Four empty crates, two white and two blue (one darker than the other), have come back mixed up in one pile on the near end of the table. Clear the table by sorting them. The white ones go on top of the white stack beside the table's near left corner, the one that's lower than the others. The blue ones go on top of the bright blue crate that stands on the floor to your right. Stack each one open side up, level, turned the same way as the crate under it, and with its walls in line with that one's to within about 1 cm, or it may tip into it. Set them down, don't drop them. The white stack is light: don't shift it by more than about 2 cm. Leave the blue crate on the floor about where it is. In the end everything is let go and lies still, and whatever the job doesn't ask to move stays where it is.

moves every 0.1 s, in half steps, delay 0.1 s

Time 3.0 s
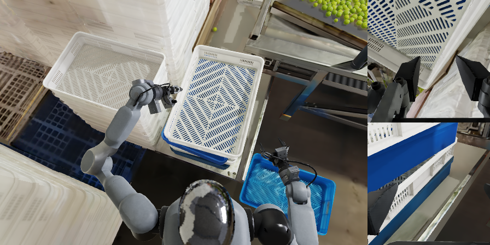C568 R584812347476530592597501525099e594776189 L470772403542578547411545505045e386750304

L492514497499512524500e478384511
L486510498499510524500
L486510498497510522500
L488512496497510520500e505386507
L486510498497510520500
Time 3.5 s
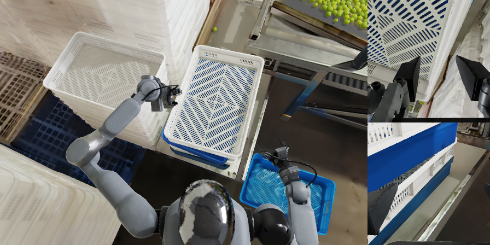C568 R584812347476530592597501525099e594776189 L469776401530586541405527514045e383723307

L490512497497510520500
L488512498497510520500
L488516496495512522500e554376507
L486516496495512524500e570372505
L482522500497512522500
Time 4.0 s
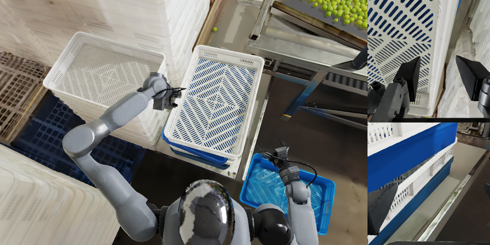C568 R584812347476530592597501525099e594776189 L468780399519592535404511524045e391696308

L482532500495510520500
L488524498496504512500e539464507
L496502501
L497496504
hold
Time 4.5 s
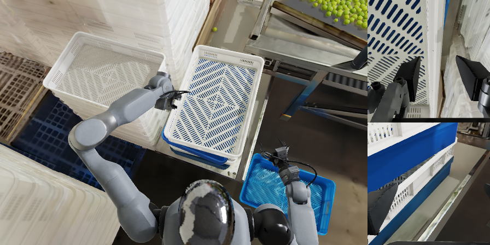C568 R584812347476530592597501525099e594776189 L466785399511594532404501530045e402684310

hold
L499518504498500500500
L501536506496500501500
L501556506494500503500
L503560508494500503500e539504527
L501560508494500501500e545502526
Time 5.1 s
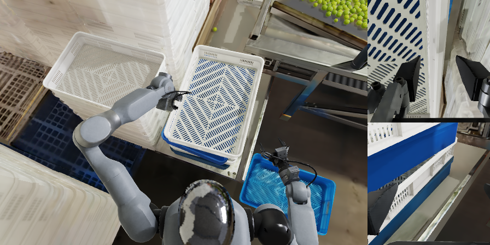C568 R584812347476530592597501525099e594776189 L466792400510595529405501530045e405686314

L499558510494500503500
L497550510496500503500
L501542506496500501500
L499522504e525496509
L499506504e522488505
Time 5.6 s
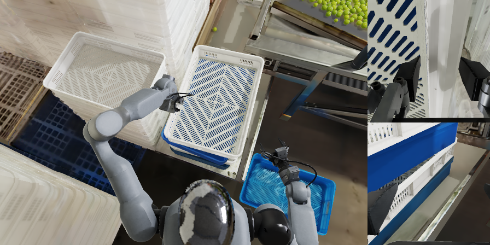C568 R584812347476530592597501525099e594776189 L467805401509597524405502530045e412689319

L497496504
L499496504
hold
hold
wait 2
L502500500500500500460
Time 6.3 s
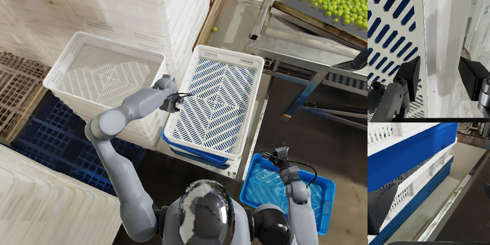C568 R584812347476530592597501525099e594776189 L466805402509597524404501530045e414688319

L502500500500500500460
L500500500500500500466
L500500500500500500485
L500500500500500500489
L500500500500500500489
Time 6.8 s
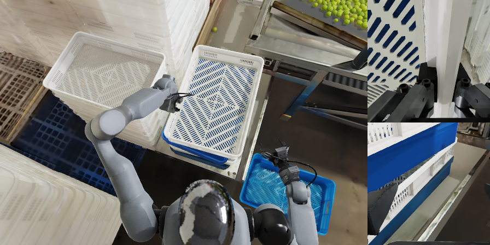C568 R584812347476530592597501525099e594776189 L466805402509597524405501530011e414687319

L500500500500500500489
L499488496
L497474494
L492456483e503454476
L491442475500498498490e500440466
L490430466503496496490
L489430458503496496490
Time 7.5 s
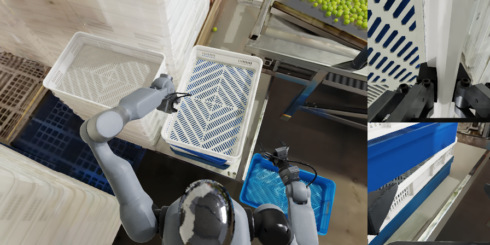C568 R584812347476530592597501525099e594776189 L463798397508597523404501529011e414680314

L485442460
L493452465502498498490e498450455
L501472480e508464473
L504486499
L508494503
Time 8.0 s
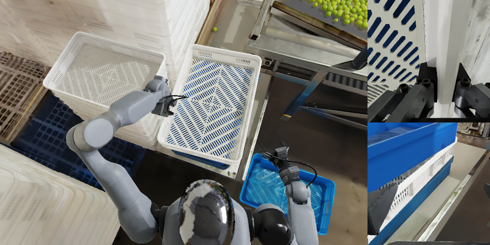C568 R584812347476530592597501525099e594776189 L460788389507597524404500527011e411670305

L508494503
L507492505
L507492505
L505492505
L503494504
L504496503
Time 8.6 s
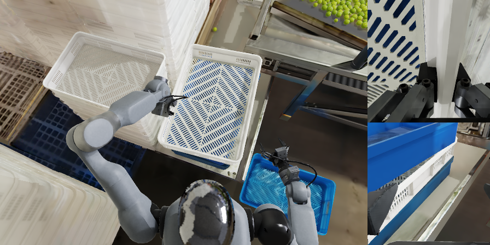C568 R584812347476530592597501525099e594776189 L460787389508597524404501527011e411669305

hold
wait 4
L495488489
L491478479500498498490
L485466462500496500490
L480464451e503454450
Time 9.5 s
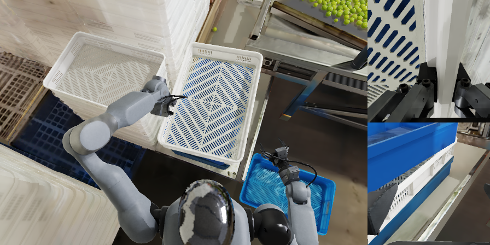C568 R584812347476530592597501525099e594776189 L460783387509596525403502525011e409667301

L482452437498496502490e503444434
L481442429498492502490
L486432420500490502490
L491428414500486502490
L516432425500482502490
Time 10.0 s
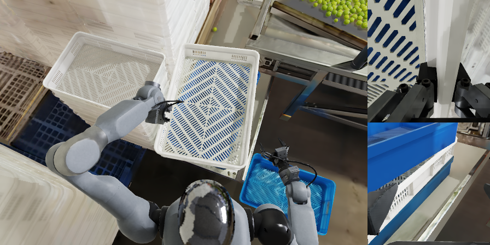C568 R584812347476530592597501525099e594776189 L457768371507596525402503517011e410654284

L534440444500478502490
L553454465500474502490
L561464480499470504490
L568476487501468504490e558486506
L572478491504466503490e532498518
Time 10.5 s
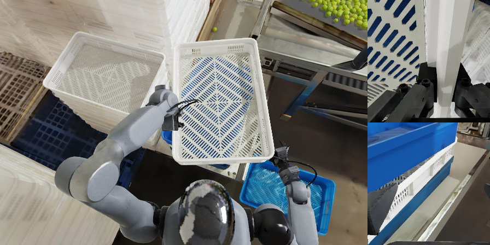C568 R584812347476530592597501525099e594776189 L470755359501597526400503493012e428642270

L572486477500464500490
L562488470500464502490
L544490457501462504490e521500507
L535488452502460502490e492504513
L528496437498462500490
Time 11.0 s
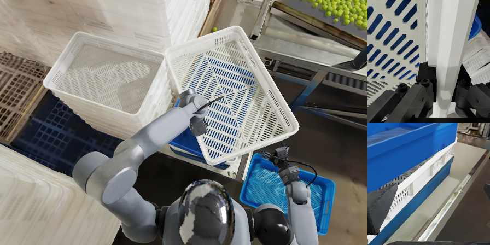C568 R584812347476530592597501525099e594776189 L486751351491596525409502459012e438640271

L519498434500464502490
L503496434501464504490e486502498
L495494435502462502490e466506514
L487498434498462500490
L478498435498464502490
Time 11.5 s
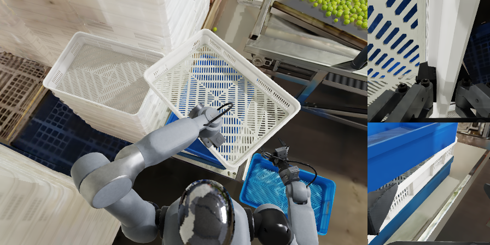C568 R584812347476530592597501525099e594776189 L490750333484597520430503429012e436640269

L453496447499462504490e466500483
L434498453501462504490e452502480
L405502469500466502490
L383502483500472502490
L374500504500476502490
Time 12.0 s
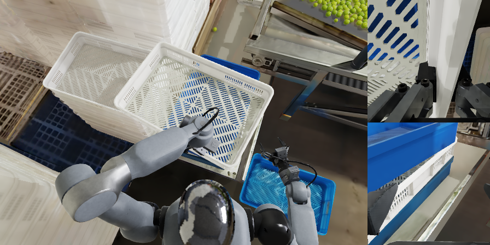C568 R584812347476530592597501525099e594776189 L475749321478597514456503410013e427640262

L375502512500482502490
L378504524500488502490e455512460
L379504530498490502490e465510463
L382502539500492502490
L385500545
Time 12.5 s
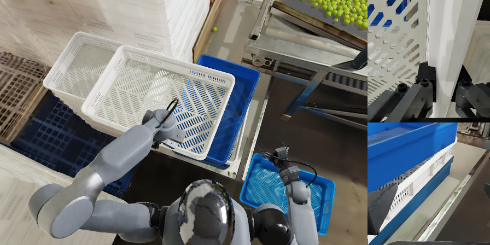C568 R584812347476530592597501525099e594776189 L445749326476596510469502405013e412644253

L388500552
L390500556500496500490
L391500560
L393500564
L396500569e492510533
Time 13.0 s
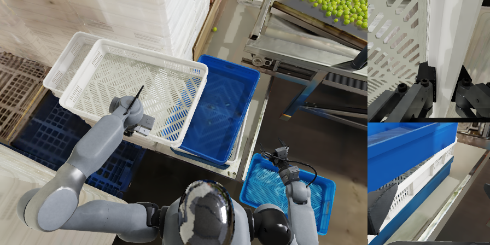C568 R584812347476530592597501525099e594776189 L418749340476597510470503405013e402649254

L396500573e497508540
L395500577
L398500581
L400502582500500502490
L400502582500502502490
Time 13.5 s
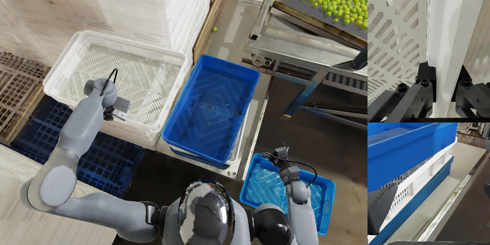C568 R584812347476530592597501525099e594776189 L394750358476597510470502405013e398653265

L402502582
L405502580501500504490e503526569
L414502573e507524566
L422504568501502504490
L436506558
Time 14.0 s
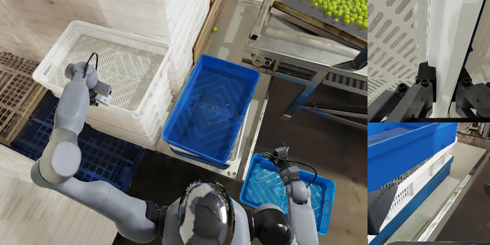C568 R584812347476530592597501525099e594776189 L374752377476597510468502405013e397660281

L449508550
L463510533
L475512523500502502490
L487508510
L493502505
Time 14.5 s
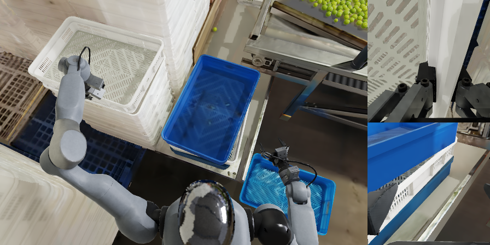C568 R584812347476530592597501525099e594776189 L365755386476596510468502405013e397666290

L494498501
L496498501
L496498499
L496498499
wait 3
L499510504502498500490
L499520506
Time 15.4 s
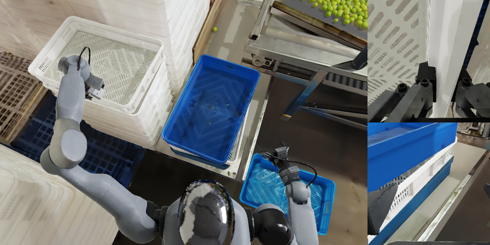C568 R584812347476530592597501525099e594776189 L364755386475596511467502406013e397667290

L501534504502496500490
L502542502502494500490
L502538500
L502532498
L500526498
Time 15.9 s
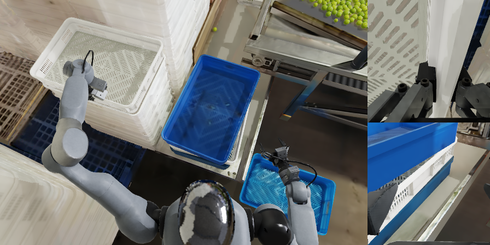C568 R584812347476530592597501525099e594776189 L364762388475596512470504405013e397668292

L498522498
L499518496
L501518496
L500518498
L501520496
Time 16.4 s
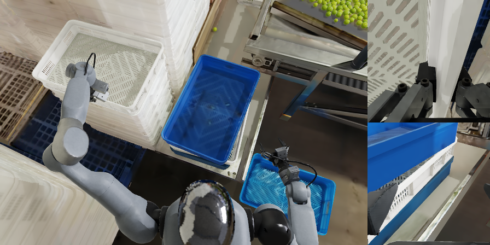C568 R584812347476530592597501525099e594776189 L364766388475596513470504405013e396669293

L501514496
L501508494
L499508494
L501508494
L501506494
L501506494
L501506494
L501506496
L501506496
L501504496
L501504496
L499504496
L500504498
R490496513501488496460 L500502498500500500532
R480492528503478490460 L500502498500500500532
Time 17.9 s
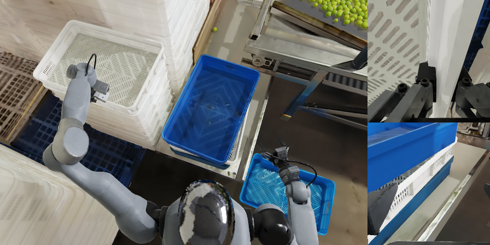C568 R584812348475531592597501526094e595775191 L364768388475596513470505405014e396670293

R474486545506464483460 L500502498500500500527
R465488552507456481474 L500498502502500502510
R468486556507452477486 L504480501
R465488552508448473494 L510462497
R469488548506448471500 L517442496
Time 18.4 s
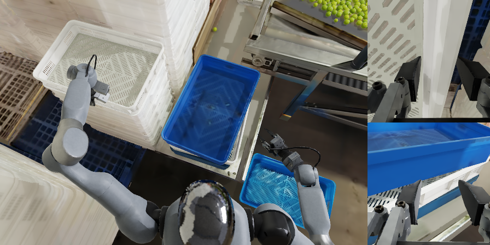C568 R575809358448532579580484558045e613773209 L365767387474596513471505405043e396669292

R472488543506450469500 L519432492
R477486535504452466500 L521426495
R480484530503452464500 L523428495
R484478526503454462500 L519438496
R485476524505456462500 L514448498
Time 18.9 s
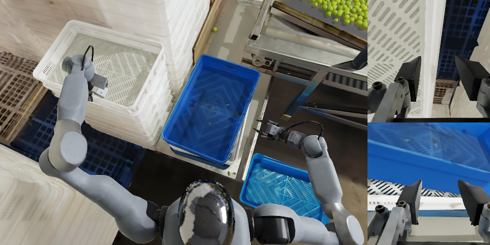C568 R567805366429548552538464585045e627766238 L369751385474596513471505405043e399663288

R485474522505456462500 L506472499
R485474520505456462500 L502488500
R485472520507456461500
R483474518507456461500e493468600 Le520490505
R483476520509458461500e494460590 Le522488505
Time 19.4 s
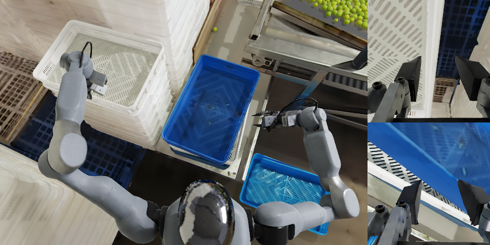C568 R564800369435572526486455589045e627762263 L370746385474596513470505405043e400661286

R487484519511458459500 L500496502
R482490518514460457500
R480492517516462456500e490456563
R478498515518464454500e497440556
R480504515516466452500
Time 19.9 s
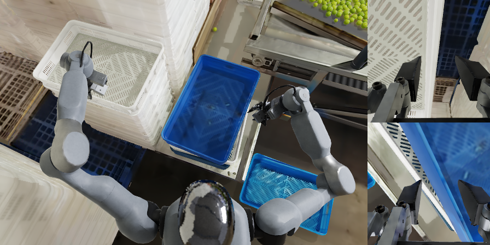C568 R561798374460590517441461571045e624753282 L371745385474596513470505405043e402660287

R480512513513466451500
R476516515511466449500
R482522514509472451500
R482526512504476454500
R489532507500482466500e469446552
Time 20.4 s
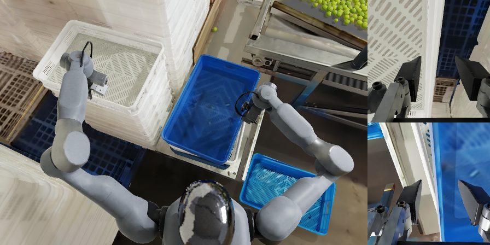C568 R557802378496598521413487548045e620739297 L371746385474596513470505405043e402660287

R495536505499488474500
R505524505500496486500
R498508500
hold
hold
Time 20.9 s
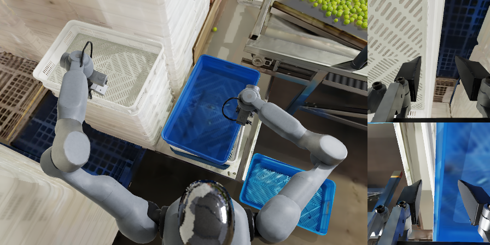C568 R556807379509597521409500541045e615734304 L371746385474596513470505405043e402660287

R501518504498500502500
R503536506
R505554505494500501500
R504562503492500503500e490486513
R505564507492500503500e488480515
R513560508492500499500
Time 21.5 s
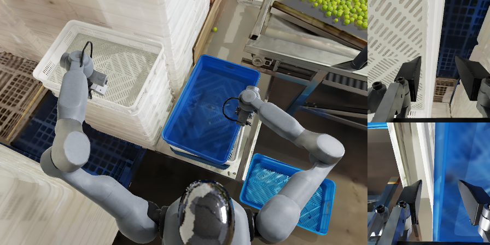C568 R556818381507598517409499541045e613734305 L371746385474596513470505405043e402660287

R505550507494500501500
R503542504
R504524501e493490507
R500512498e495484507
hold
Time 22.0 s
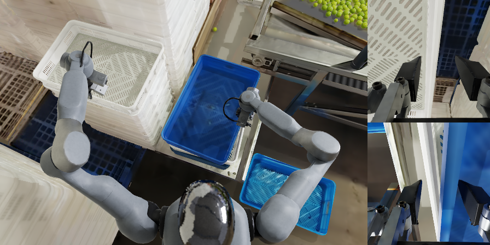C568 R558827382506599514409500541045e612734307 L371745385474596513470505405043e402660287

hold
hold
hold
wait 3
R498500500498500500460
R498500500498500500460
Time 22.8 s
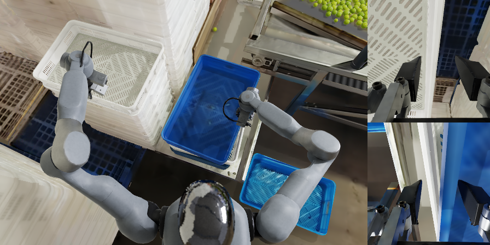C568 R557827382506599514409500541039e611733308 L371745385474596513470505405043e402660287

R500498500500500500467
R502500498500500500487
R502500498500500500491
R502500500500500500491
R502500500500500500491
R504486497
R509474491500502500491
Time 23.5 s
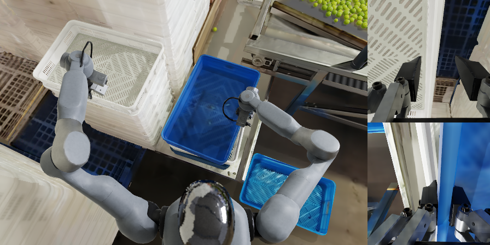C568 R557827382506599513409500541010e612732307 L371745385474596513470505405043e402660287

R525462481502506502491
R534454474504508503491e539458467
R534456474503508504491e539454465
R527464477503506504491
R510480487
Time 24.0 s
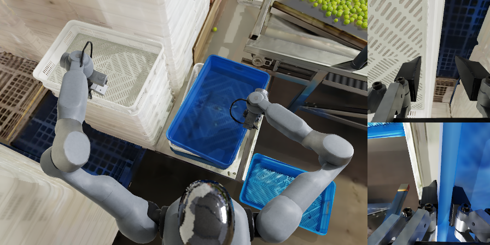C568 R566821374507599512411501546010e618727301 L371745385474596513470505405043e402660287

R498486502
R489488511
R489488511
R489488511
R489488511
R491490509
R493492505
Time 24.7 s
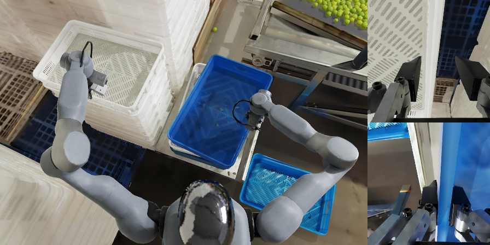C568 R568819373506599512412500547010e621725299 L371745385474596513470505405043e402660287

R497496504
hold
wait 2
R511496491
R523492481500504500491
R539488467500506500491
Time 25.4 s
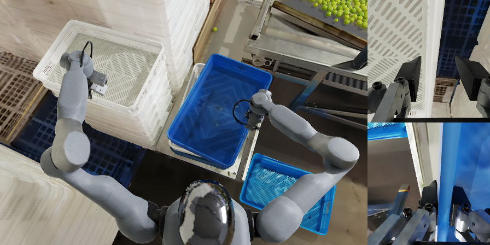C568 R568818372506599513412499547010e622725297 L371745385474596513470505405043e402660287

R548486458500508498491e534476454
R558486445500512498491e540472441
R565488438500512500491
R576490425498514500491
R583490418498516500491
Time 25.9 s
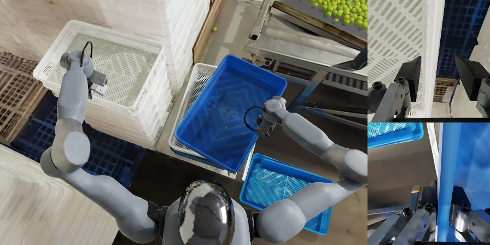C568 R581814361507599513417498555010e631721283 L371745385474596513470505405043e402660287

R584490414498520500491
R584492412500520498491
R584494412500522498491
R582496412498524500491
R580496412498528500491
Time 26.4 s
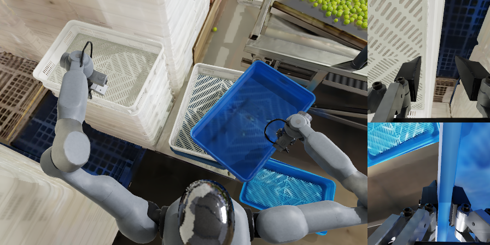C568 R602811341509599512428498569010e639721256 L371745385474596513470505405043e402660287

R581498410498532500491
R576500411498534500491
R572502413498538500491
R563504422500538500491
R560506429500538500491
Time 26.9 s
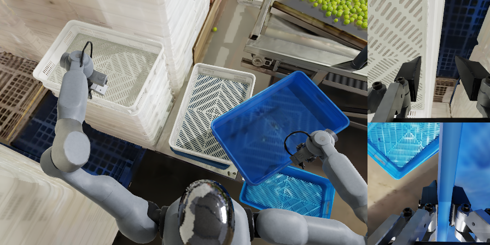C568 R621811320512599508452499588010e639721231 L371745385474596513470505405043e402660287

R555508437498538500491
R555512439498540500491e488476452
R556520441498540500491e487468458
R562524440498540498491
R564538440498540498491
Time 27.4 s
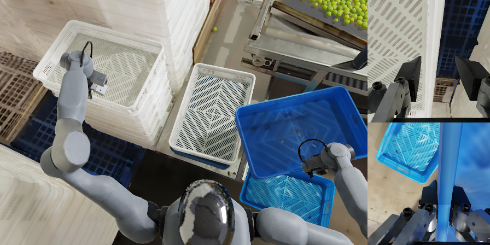C568 R634813306514599504485498599010e636718217 L371745385474596513470505405043e402660287

R563552438498540500491
R556576431496536501491
R552592430496534499491e500470502
R539604431494528499491e506470519
R535608430492522499491
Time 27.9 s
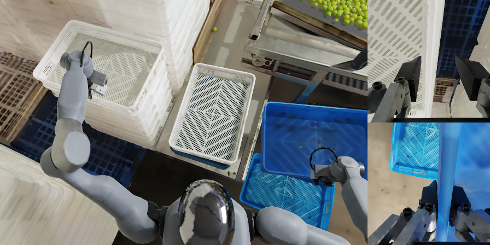C568 R647829294514599501517496599010e635715213 L371745385474596513470505405043e402660287

R525610437494516499491
R519612434494514499491
R515614433494512499491
R511614433494510499491
R509612435494510499491e516512577
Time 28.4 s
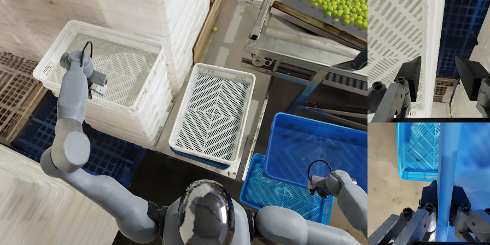C568 R651856284514599499530497595010e638715224 L371745385474596513470505405043e402660287

R507612432494508499491e515520587
R505612432494506497491
R503612432494506497491
R499612429494504497491
R497610429492502497491
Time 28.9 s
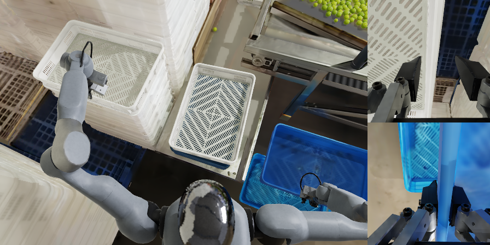C568 R649884274513599498537497593010e640724245 L371745385474596513470505405043e402660287

R491608430492502497491
R487606434494502497491
R480602437
R476600436494500497491e467598522
R469596441e463596507
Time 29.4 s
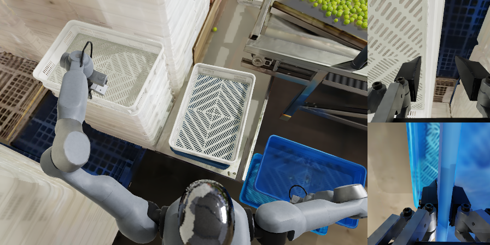C568 R641911264513599497539498592010e634746262 L371745385474596513470505405043e402660287

R464592449496502497491
R468580455
R471570460
R482558465
R488548470
